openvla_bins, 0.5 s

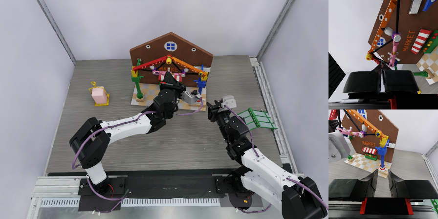R 211 -30 900, -26 -84 48, 97 -24 10, 30. L 18 -149 867, 25 -84 48, 2 50 87, 0. Camera 966, -2 -50 -87

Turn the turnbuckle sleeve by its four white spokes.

128 128 128 128 128 128 89 129 128 134 128 128 128 0
